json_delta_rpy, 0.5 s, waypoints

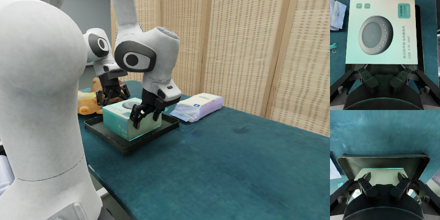R 343 -94 51, -1 33 -94, -100 -4 0, 85. L 339 90 51, 2 -32 -95, -100 -4 0, 85. Camera -55 -596 364, 65 66 -38, 71 -70 0

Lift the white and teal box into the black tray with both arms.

{"right": {"position": {"x": 1.1, "y": -21.0, "z": 17.1}, "rotation": {"roll": 0.7, "pitch": 0.1, "yaw": -0.2}}, "left": {"position": {"x": -0.9, "y": 17.6, "z": 18.5}, "rotation": {"roll": -1.2, "pitch": 0.4, "yaw": -0.4}}}
